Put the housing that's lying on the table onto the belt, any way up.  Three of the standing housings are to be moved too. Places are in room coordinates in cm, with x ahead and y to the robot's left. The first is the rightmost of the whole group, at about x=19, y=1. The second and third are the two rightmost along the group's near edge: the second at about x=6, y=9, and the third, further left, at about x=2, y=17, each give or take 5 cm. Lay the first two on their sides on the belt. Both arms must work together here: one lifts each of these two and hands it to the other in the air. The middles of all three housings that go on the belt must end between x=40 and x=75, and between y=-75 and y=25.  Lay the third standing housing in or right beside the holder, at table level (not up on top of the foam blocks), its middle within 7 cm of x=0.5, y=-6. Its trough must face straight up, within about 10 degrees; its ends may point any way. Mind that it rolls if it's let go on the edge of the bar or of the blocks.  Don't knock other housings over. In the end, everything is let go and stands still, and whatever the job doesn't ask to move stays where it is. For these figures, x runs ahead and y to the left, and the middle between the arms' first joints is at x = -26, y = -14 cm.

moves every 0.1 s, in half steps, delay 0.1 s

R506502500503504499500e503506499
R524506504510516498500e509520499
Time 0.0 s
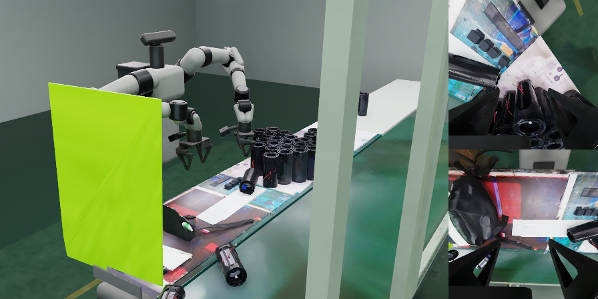C520 R477667656503600498558500581089e394606638 L524682736498600503481496598089e507592815

R546512508519530495500e519540497
R568520513531542493500e527558498
R583526519541552495500e539572501
R594534528548558500500e550584505
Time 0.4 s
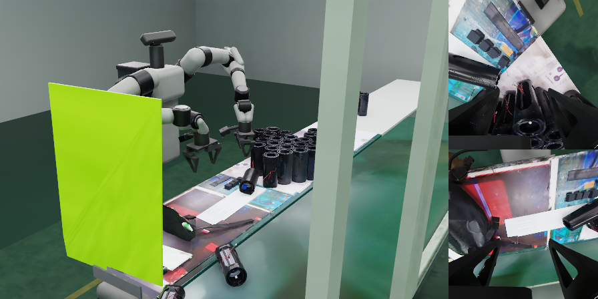C520 R491671658508598518580483558089e400616639 L524682736498600503481496598089e507592815

R602538536552560504500e558588511
R602544547554560510500e566588519
R597546553554556516500e569582526
R590546565553550520500e571576532
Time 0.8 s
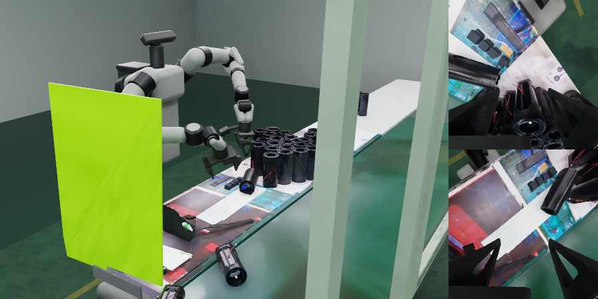C520 R508679664514589544596477518089e410630642 L524682736498600503481496598089e507592815

R580544574550544525500e570566535
R566538575544536525500e565554536
R553532570536526523500e556542532
R539524557527518518500e543530527
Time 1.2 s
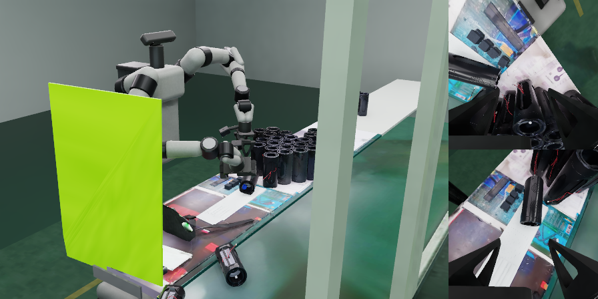C520 R522688678514574566599494486089e422641648 L524682736498600503481496598089e507592815

R523514538516512513500e527516518
R510504517508506506500e512506507
R502502505
R499504502
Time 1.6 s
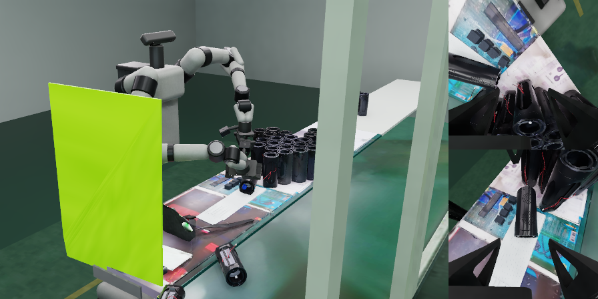C520 R524689681514571569598499482089e425643650 L524682736498600503481496598089e507592815

hold
hold
R499502502
hold
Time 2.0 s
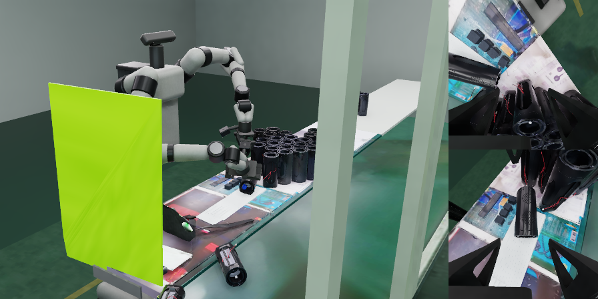C520 R524689681514571569598499482089e425644650 L524682736498600503481496598089e507592815

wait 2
R502510510
R506518516
R509522521
R507518514498502499500
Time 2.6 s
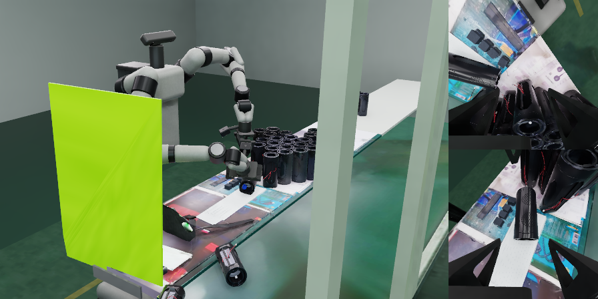C520 R525692684514570570598499481089e426644651 L524682736498600503481496598089e507592815

R505518515e507494499
R506522518e509494499 Le499484491
R505522515 Le498480488
R510518513 L507494494
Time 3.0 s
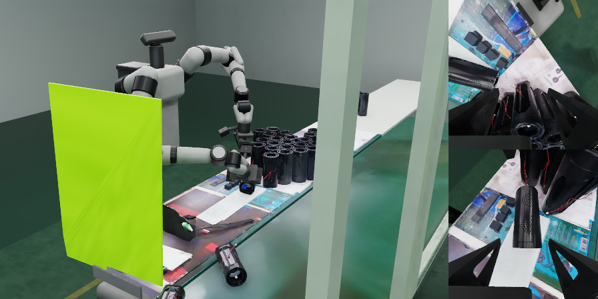C520 R526696687514570570598500480089e428645652 L523683737497600505481495598089e507591814

R509518519 L511490489
R506520522 L502498496
R506520518
R504522517
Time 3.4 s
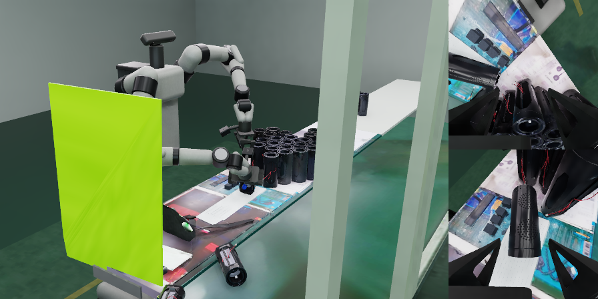C520 R527699691514571569598500480089e429646654 L524682736499600504481496598089e507589813

R504522521
R503522523 Le499486491
R502514516 Le500484489
R502506505500500500460 L506494496
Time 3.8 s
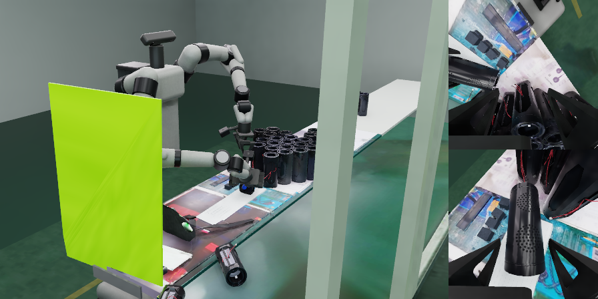C520 R527703695514570570598500480089e431648656 L522684737496600505481495598089e507589813

R503502499498500499460 L508492490
R501500498498500499460 L501498498
R501500498498500499460
R501500498498500499460
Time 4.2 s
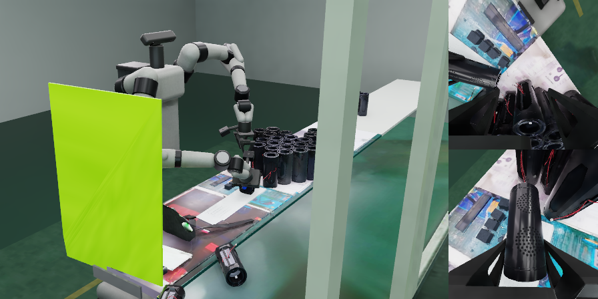C520 R528703695514570570598500480063e431648656 L524682736498600503481496598089e507588812

R501500498498500499460
R494478493 L500482500
R488456488 L502464501
R473424465 L504434502
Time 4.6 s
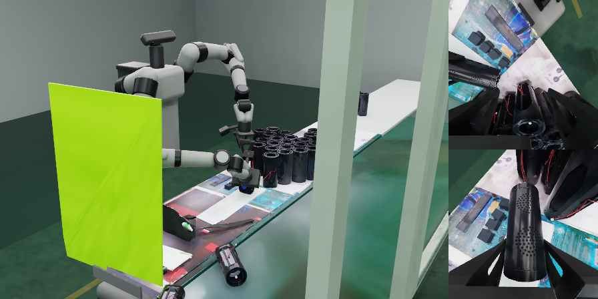C520 R526701694514571569598501479063e428646654 L523680735497600503481497598089e506586813

R462404445 L503414503
R458398424 L524406479501484498460
R457404421 L547408459500466496460
R463426443 L545428458500470496460e511478474
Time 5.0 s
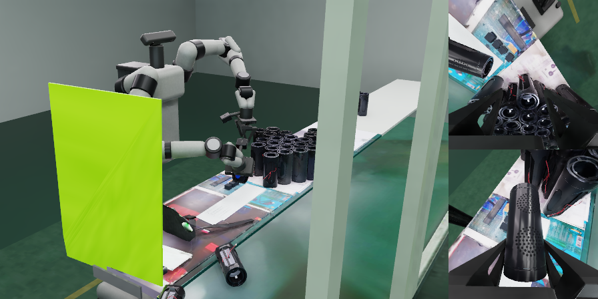C520 R517682681514570570598500479063e420638646 L529661730498600501467498594047e504579812

R471444460 L529450471501480498477e508478475
R486468481 L514474486503490499493
R496482494e495480491 L507488494
R500488500e500486494
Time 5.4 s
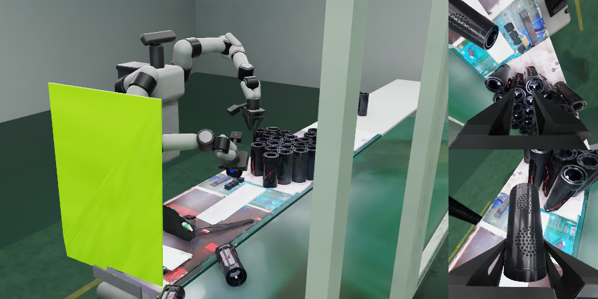C520 R515677678514571569598501480063e416634643 L532655727499600501462499592032e505577810

R503490499
R502494496
R503492497
R502492496
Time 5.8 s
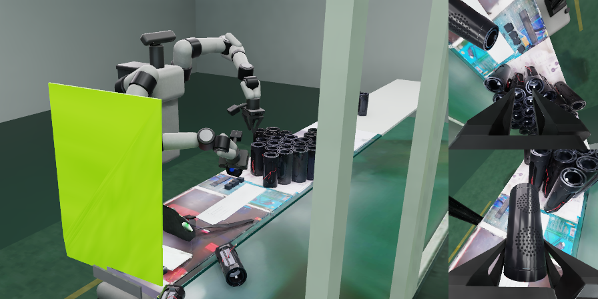C520 R515677678514571569598501480063e416633643 L532655727499600501461498592032e505577810

R501494498
R503494499
R503494499
R503492497
R502492496
R502492496
R503494499
R503494499
R503492499
R502492496
R502492496
R503494499
R503494499
R503492499
R501494498
R502492496
R503492497
R503492499
R512492492500504496490e502500501
R537490472501518492490e508504501
R574490442501536487490e517512505
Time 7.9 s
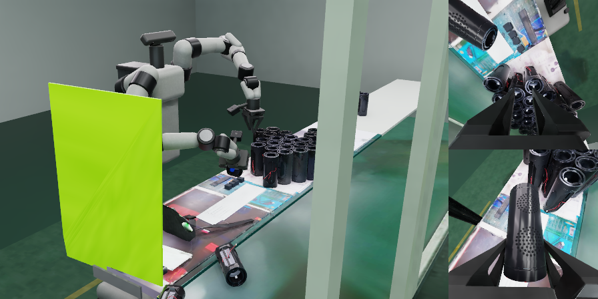C520 R517677676518570569597499476063e417633643 L532655727499600502461498592032e505577810

R605484409501554483490e528518510
R619480385502566479490e538524513
R622482358505576478490e542526518
R609490335508586482490e547528522
